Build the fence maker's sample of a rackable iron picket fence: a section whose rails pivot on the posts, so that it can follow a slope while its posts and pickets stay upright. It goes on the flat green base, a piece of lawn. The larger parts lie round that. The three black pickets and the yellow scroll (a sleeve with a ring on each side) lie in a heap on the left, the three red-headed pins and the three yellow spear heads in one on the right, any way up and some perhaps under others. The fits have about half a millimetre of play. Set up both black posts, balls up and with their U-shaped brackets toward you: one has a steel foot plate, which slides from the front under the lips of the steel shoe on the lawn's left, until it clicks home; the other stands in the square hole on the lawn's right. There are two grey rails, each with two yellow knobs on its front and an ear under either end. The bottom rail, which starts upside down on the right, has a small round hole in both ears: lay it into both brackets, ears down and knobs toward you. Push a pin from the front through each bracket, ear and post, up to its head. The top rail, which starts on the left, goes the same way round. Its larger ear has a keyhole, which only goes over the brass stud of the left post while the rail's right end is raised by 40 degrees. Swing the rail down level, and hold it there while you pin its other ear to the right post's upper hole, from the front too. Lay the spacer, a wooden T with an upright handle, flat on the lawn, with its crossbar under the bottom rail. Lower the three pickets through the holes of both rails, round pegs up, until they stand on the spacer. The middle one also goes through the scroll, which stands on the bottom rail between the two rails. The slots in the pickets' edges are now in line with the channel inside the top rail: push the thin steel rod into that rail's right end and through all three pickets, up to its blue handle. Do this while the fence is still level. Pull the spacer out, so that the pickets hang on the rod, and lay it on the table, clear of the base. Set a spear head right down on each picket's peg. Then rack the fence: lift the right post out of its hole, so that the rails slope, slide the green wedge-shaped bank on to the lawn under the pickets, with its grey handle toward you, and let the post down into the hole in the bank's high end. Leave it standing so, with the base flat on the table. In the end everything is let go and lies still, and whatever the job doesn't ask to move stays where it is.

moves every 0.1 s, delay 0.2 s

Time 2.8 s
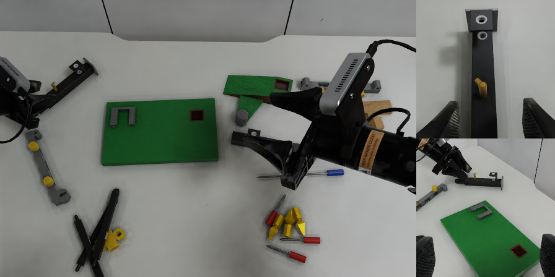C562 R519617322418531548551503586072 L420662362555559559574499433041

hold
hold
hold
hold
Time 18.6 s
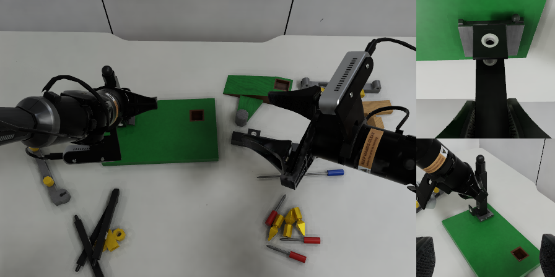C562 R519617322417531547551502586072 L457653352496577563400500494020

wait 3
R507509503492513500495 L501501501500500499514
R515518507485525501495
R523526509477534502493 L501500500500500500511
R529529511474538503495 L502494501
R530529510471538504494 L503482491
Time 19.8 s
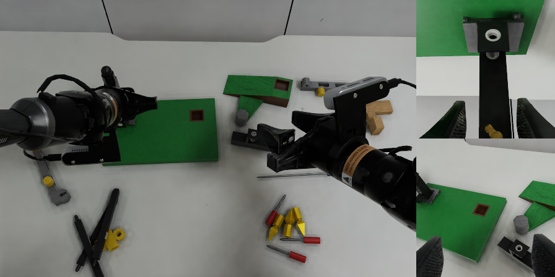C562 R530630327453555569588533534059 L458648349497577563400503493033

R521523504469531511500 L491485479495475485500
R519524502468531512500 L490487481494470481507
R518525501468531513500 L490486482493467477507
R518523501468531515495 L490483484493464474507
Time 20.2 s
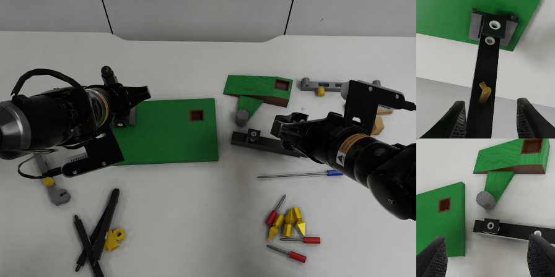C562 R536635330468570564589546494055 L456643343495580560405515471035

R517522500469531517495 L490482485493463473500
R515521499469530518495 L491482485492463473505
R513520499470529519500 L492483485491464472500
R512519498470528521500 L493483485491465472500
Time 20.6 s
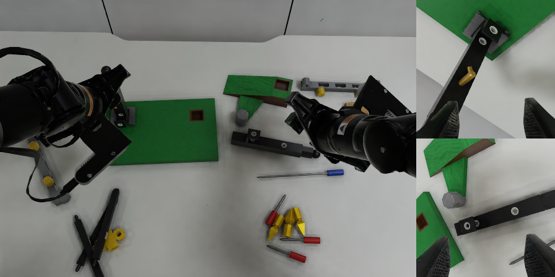C562 R542642332475584547570550448050 L453638338496586551430534437044

R511517498471528523500 L494483485491465471500
R509516498471528524495 L494483486490465471506
R508515498472527525495 L495482486490466470506
R507514498473526527500 L495482486490466470505
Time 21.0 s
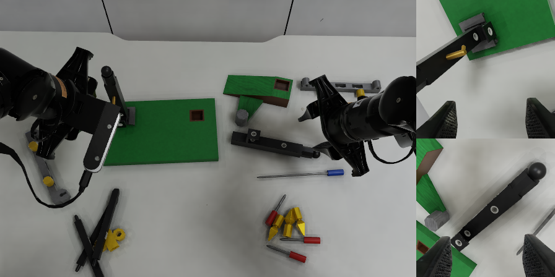C562 R547649334468590529537540416047 L450634333504591541473541413047

R506512498474526528500 L496482486490467470500
R501515499475525529500 L496483485490467469500
R497517500476525530500 L497485484490467469500
R490517500483517522500 L497486483489468468506
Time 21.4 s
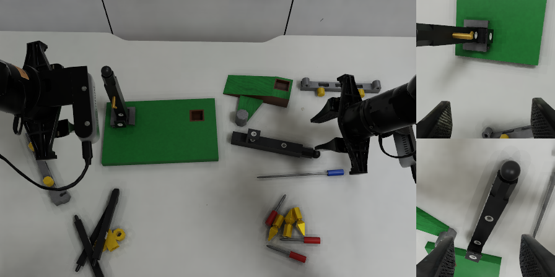C562 R552655335451585517499520402044 L447628330519591536521532408053

R484514500491509513500 L497486484489469467506
R486507500496502506500 L498486484490469467506
R490501499499500504500 L499485485491469467500
R494499498 L499485485492469466500
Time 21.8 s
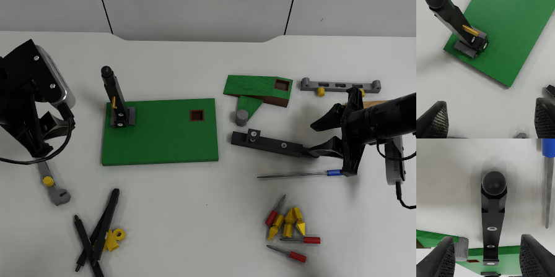C562 R551661336438577515478500403044 L445624326537585537561508421059

R496498498 L498484486493470466500
R496499498 L498484486495470465505
R497499497 L498484487496471465505
R497499497 L498483488498471464505
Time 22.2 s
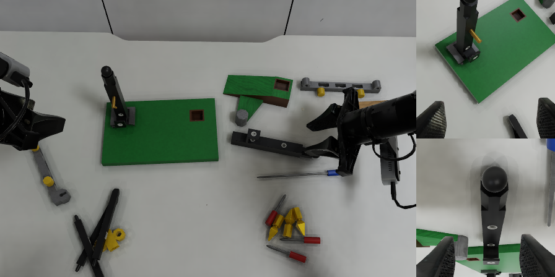C562 R550662337437576515478500403044 L442619323550573547583477449062

R497500497 L499482488500471464500
R497500496 L500484490501477470500
R498500496 L501487493502483477500
R498500497 L502491496501492486500
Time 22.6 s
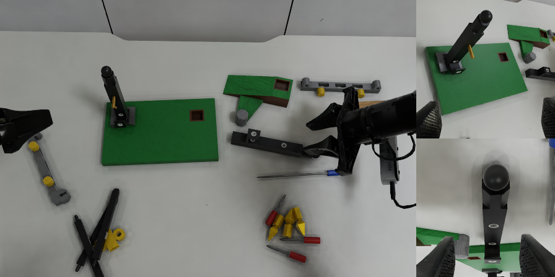C562 R549661337437576515477501403044 L440615319554554564581445479068

R498500498 L503495497501497493500
L504496497501500496500
L505498496
L505498497
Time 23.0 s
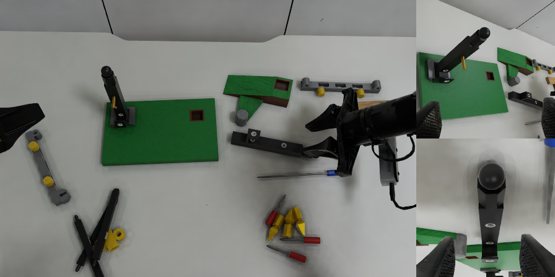C562 R549661336436575515478500403044 L439613319553546571574434487068

L505498497
L504498498
L503499498
hold
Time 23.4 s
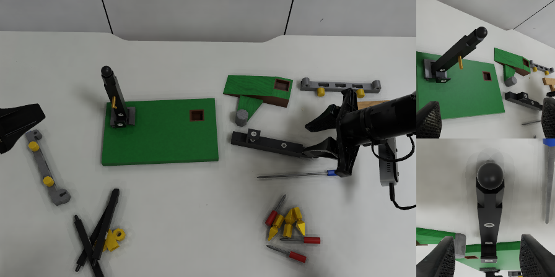C562 R549662336436575514478500403044 L440612318554545571573433487068

hold
hold
hold
R493508502
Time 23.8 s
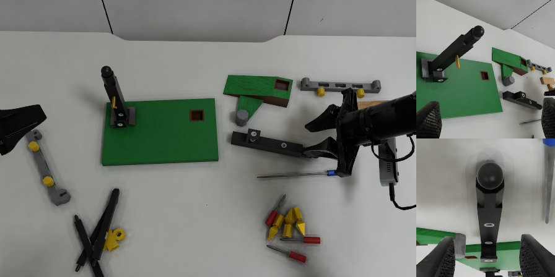C562 R549662336436575514478500403044 L440612318555544571573433486068

R487515503499499500500
R486516504
R489515506
R492513509
R494511510503501499500
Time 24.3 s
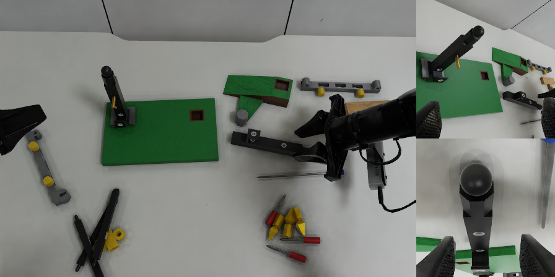C562 R544666335434575511480496402044 L440612318555544571573433486068

R496509509
R497507509503501499500
R498506509
R498507509
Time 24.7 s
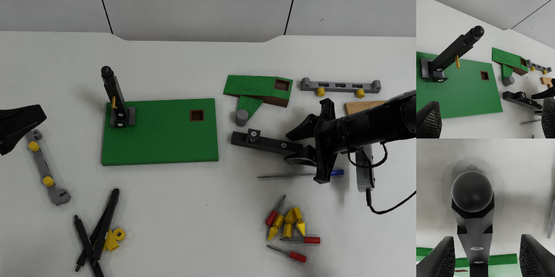C562 R541670335434574511480497402044 L440612318555544571573433486068

R498507509
R498506509502501498500
R500503509502501498500
R502501509502501498500
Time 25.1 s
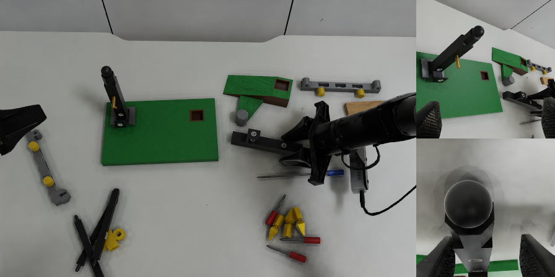C562 R539672335434574511480496402044 L440612318555544571573433486068

R503500509502501498500
R504500508502502498500
R504500508502502498500
R504500507502501498500
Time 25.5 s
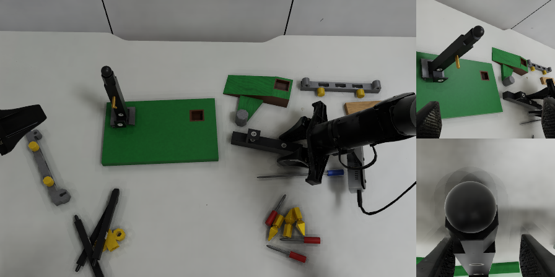C562 R538672336434574511480496402044 L440612318555544571573433486068

R503500506
R502500504
R501500502
hold
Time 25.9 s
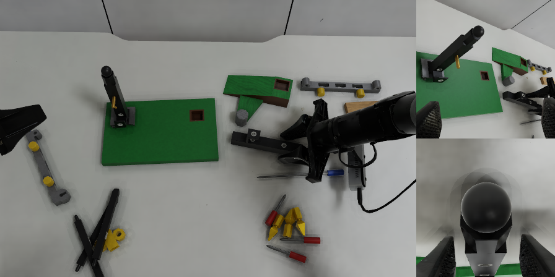C562 R539672337435575512479498402044 L440612318555544571573433486068

hold
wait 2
R500500500500500500465
R500500500500500500465
R500500500500500500479
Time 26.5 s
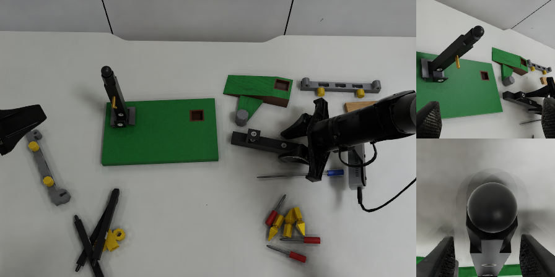C562 R539672338435575513479498402037 L440612318555544571573433486068

R500500500500500500490
R500500500500500500490
R500500500500500500490
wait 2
R500492500
R500483500
R497473501502495498490
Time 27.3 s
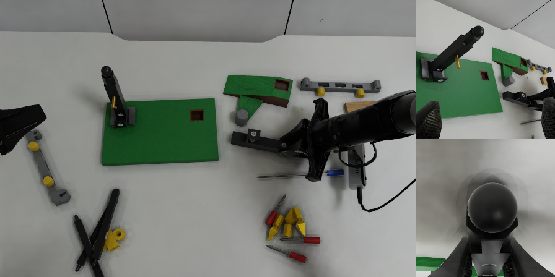C562 R539672338435575513479498402020 L440612318555544571573433486068

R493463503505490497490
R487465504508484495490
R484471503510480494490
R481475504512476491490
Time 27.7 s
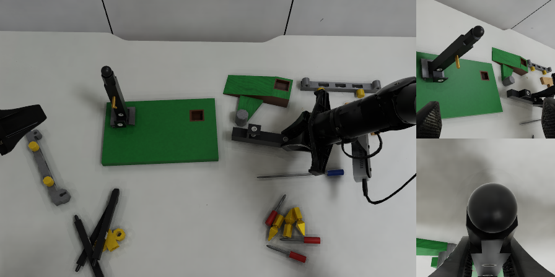C562 R539666339438577511484501401020 L440612318555544571573433486068

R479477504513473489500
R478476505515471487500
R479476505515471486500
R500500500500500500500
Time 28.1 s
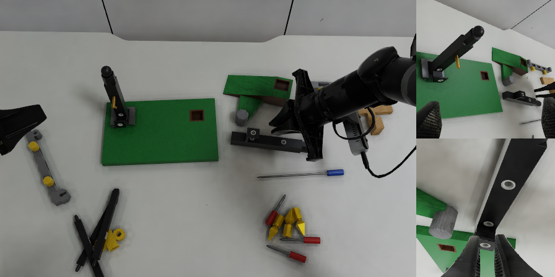C562 R532659342444582506512515402009 L440612318555544571573433486068

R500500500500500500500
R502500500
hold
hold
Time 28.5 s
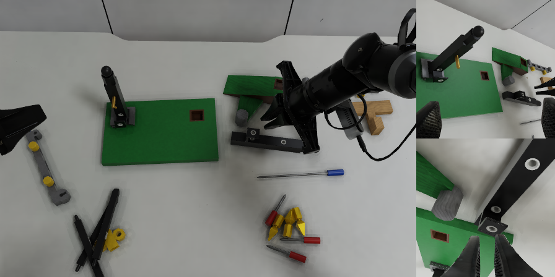C562 R529656343447585505523520405009 L440612318555544571573433486068

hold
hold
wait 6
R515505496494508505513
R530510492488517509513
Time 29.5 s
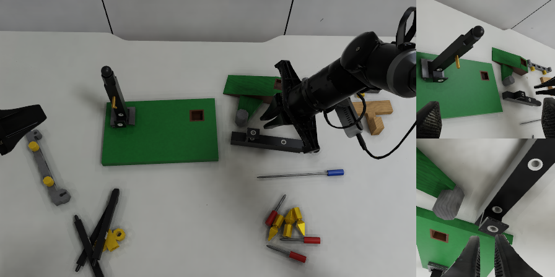C562 R529656343448585505525521405009 L440612318555544571573433486068

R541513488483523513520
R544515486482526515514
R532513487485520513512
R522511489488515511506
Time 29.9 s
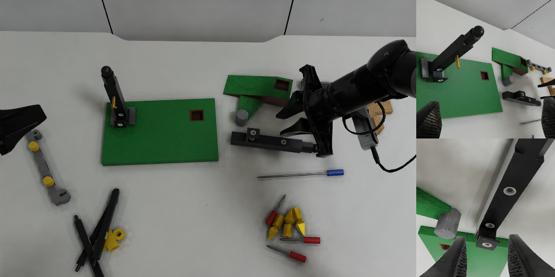C562 R539658342442581506505512401030 L440612318555544571573433486068

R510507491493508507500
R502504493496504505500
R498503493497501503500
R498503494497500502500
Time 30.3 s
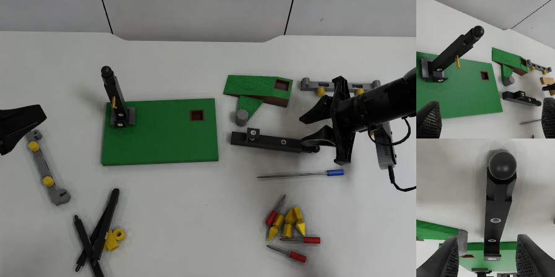C562 R547661340436576509488501401039 L440612318555544571573433486068

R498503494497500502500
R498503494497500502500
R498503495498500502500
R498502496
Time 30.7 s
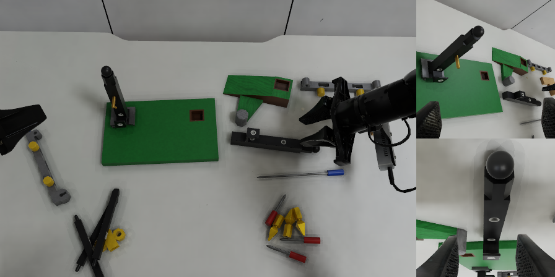C562 R547661340435576508488500401039 L440612318555544571573433486068

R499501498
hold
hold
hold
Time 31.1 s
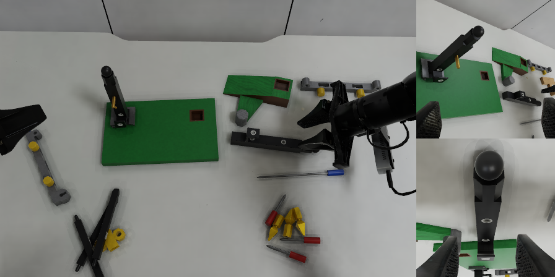C562 R546662339434575507488499401039 L440612318555544571573433486068

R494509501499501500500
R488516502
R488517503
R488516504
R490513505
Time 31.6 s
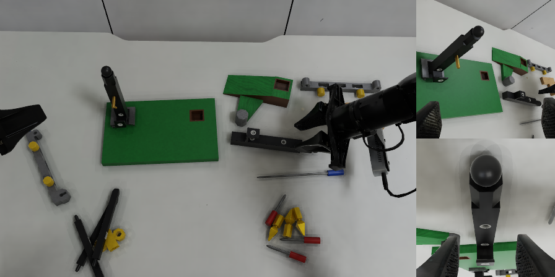C562 R544665338433574506487497401039 L440612318555544571573433486068

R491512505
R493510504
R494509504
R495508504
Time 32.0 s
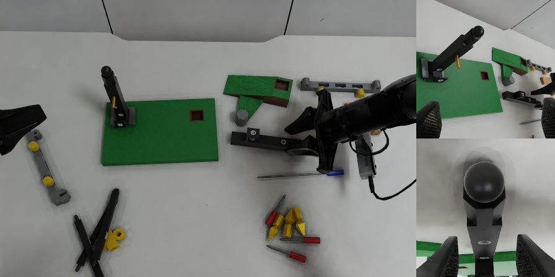C562 R541669339433574506487497401039 L440612318555544571573433486068

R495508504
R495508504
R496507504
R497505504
